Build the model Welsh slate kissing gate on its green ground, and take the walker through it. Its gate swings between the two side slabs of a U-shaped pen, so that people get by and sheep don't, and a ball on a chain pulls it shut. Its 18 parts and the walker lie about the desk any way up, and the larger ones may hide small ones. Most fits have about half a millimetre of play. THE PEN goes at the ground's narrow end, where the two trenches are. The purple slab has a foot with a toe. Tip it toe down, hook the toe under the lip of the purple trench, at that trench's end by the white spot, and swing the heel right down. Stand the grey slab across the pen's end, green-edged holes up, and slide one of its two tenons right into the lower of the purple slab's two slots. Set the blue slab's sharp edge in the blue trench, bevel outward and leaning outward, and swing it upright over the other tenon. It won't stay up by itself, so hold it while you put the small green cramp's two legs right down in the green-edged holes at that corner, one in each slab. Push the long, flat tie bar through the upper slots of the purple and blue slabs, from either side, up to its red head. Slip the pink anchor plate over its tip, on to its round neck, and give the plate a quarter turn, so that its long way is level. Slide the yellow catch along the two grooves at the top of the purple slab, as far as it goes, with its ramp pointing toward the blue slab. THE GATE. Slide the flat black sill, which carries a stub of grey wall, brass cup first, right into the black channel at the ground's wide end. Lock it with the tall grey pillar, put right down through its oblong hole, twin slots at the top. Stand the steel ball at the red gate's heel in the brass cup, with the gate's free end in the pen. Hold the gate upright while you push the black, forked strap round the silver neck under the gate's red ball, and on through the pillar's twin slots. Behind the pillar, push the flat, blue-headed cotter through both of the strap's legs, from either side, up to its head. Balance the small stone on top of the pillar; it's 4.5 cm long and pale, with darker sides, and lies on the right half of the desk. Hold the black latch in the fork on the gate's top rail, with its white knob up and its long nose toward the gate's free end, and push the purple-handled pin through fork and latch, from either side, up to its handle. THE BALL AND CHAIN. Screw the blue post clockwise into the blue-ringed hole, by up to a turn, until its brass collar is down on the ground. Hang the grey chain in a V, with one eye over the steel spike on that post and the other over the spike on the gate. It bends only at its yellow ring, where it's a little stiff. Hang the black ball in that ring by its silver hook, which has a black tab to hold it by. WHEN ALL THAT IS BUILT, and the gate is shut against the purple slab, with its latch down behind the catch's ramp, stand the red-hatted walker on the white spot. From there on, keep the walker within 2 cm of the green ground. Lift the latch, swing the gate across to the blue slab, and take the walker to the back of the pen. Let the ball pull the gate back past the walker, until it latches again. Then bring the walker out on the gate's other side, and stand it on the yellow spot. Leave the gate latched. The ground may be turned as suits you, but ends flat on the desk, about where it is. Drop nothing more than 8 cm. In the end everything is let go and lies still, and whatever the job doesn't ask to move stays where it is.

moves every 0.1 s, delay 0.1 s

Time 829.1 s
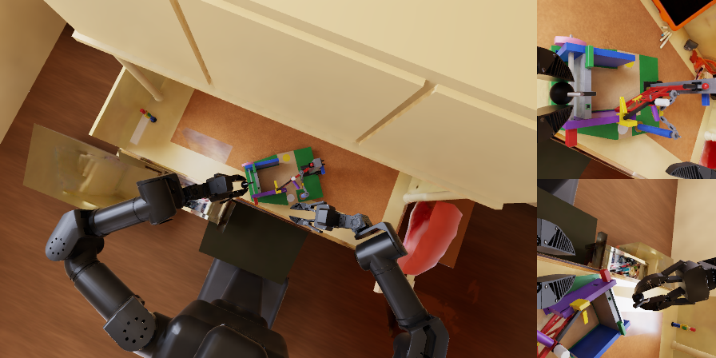C583 R522737248421560512517503598023e593679159 L481746273566573518521505402027e368694227

L510498492500503501490
L511498491500503501490
L513498490500504500490
L512499490499504501490
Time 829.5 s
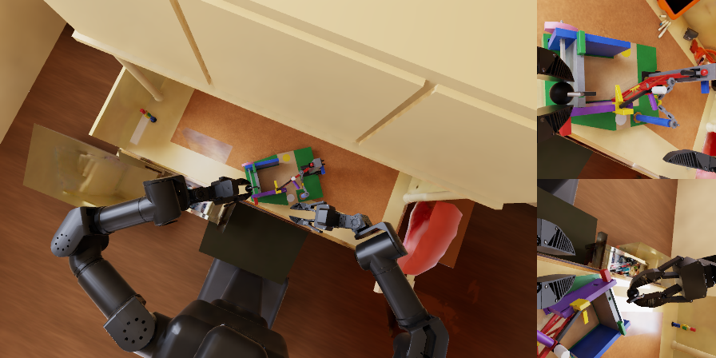C583 R522737248421560512517503598023e593679159 L485746270566574515517504402027e370694229

L512499490499503501490
L513498490500503501490
L512499490500503501490
L510498492500503500490
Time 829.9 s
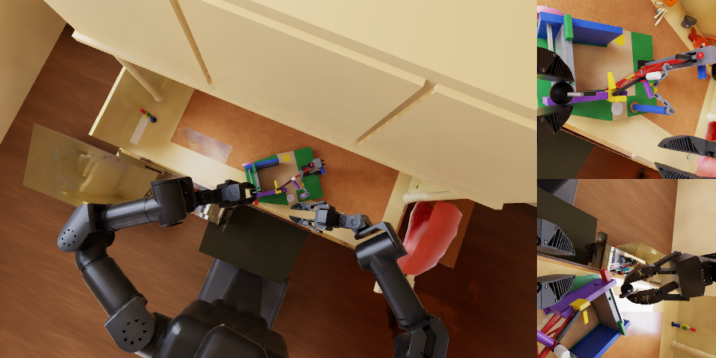C583 R522737248421560512517503598023e593679159 L489746266565575511513504401027e374695232

L509499492499503501490
L511500491499504501490
L512499490499505501490
L511500490500504501490
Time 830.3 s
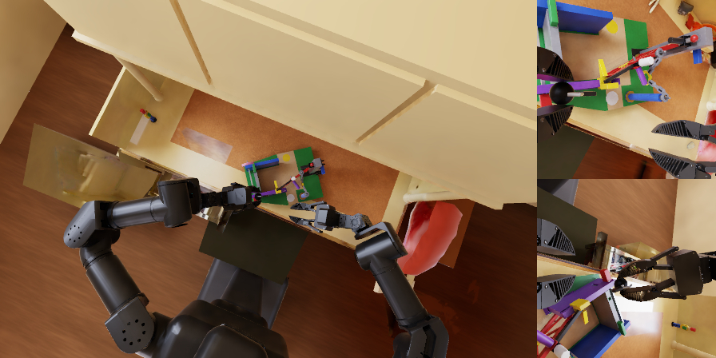C583 R522737248421560512517503598023e593679159 L493746262565576507507503400027e378696234

L512500491500504501490e513507506
L511500490499504501490e513507506
L511500491499504501490
L509500492499503501490
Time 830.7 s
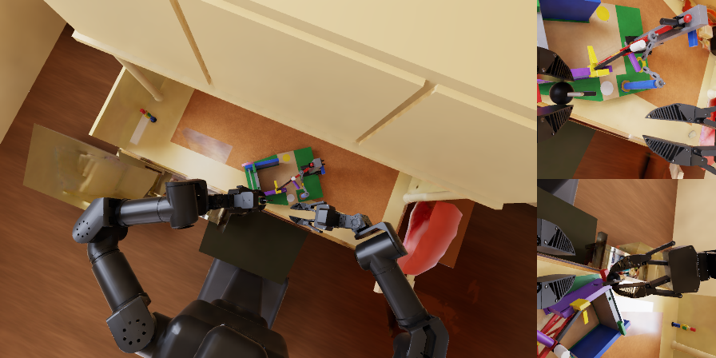C583 R522737248421560512517503598023e593679159 L498746258564577503502503400027e382698237

L508500493499503501490
L507500494499504501490
L507500495500504501490
L506501495500503501490
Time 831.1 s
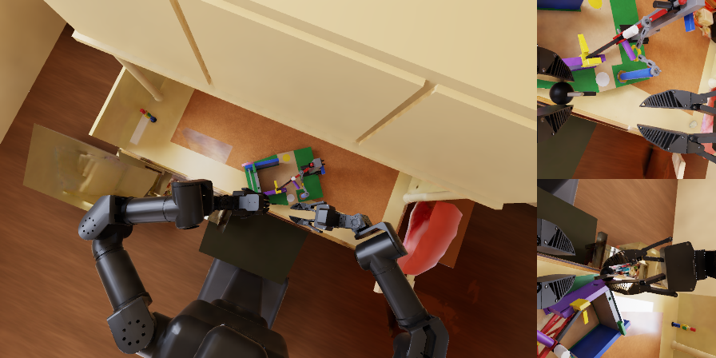C583 R522737248421560512517503598023e593679159 L501746256563578499497502400027e386698239

L506501495499503501490
L505501496499503501490
L505500497
L504500497500502501490
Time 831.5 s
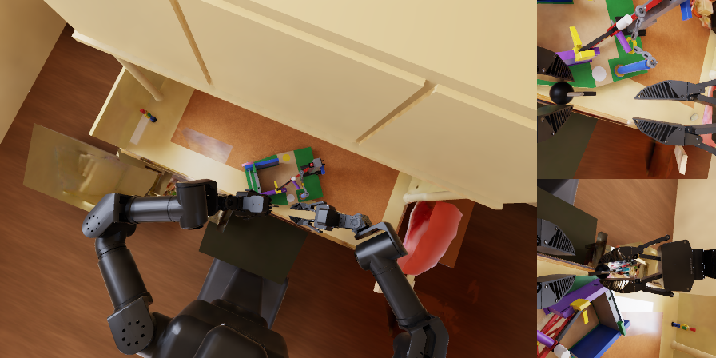C583 R522737248421560512517503598023e593679159 L503746254561579496493501400027e389698240

L504500497
L504500497500502500490
L503501497500502500490
L503500498500502501490
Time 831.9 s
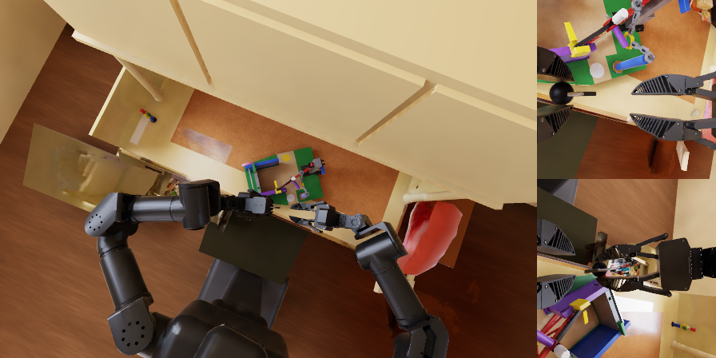C583 R522737248421560512517503598023e593679159 L504747253561579495490501400027e390698241

L503500498
L503500498500501500490
L502501498499501500490
L502501498499502500490
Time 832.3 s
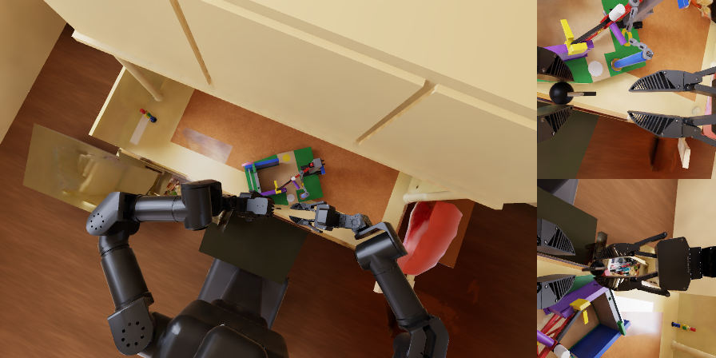C583 R522737248421560512517503598023e593679159 L505747252560580493488500401027e391697241

L503501498
L503501498
L503501498500501501490
L503502498
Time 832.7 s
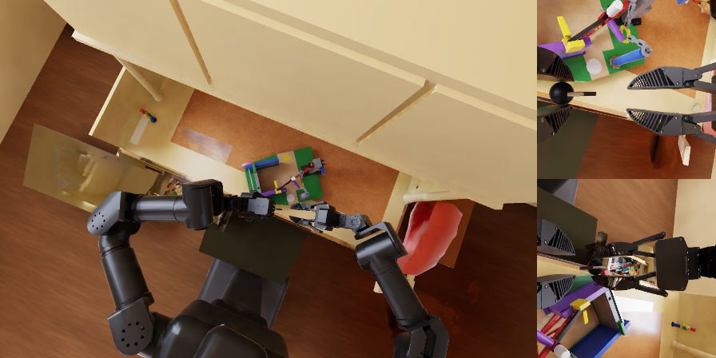C583 R522737248421560512517503598023e593679159 L505747251560580492487500401027e392697241

L503501498500502500490
L502501498
L501500499
L501500500
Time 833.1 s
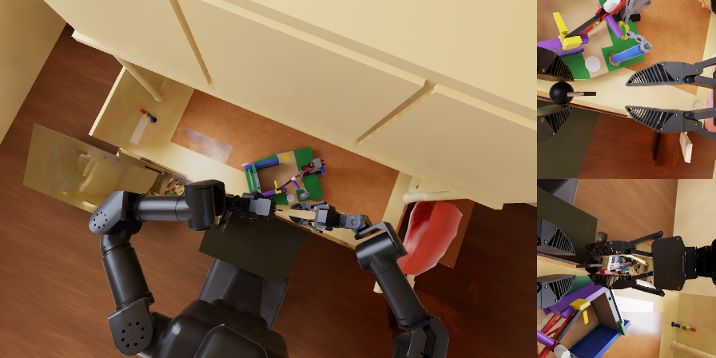C583 R522737248421560512517503598023e593680159 L506748251559580491485500401027e393697242

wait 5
R497503501
R494505501
R492506501
R493506501
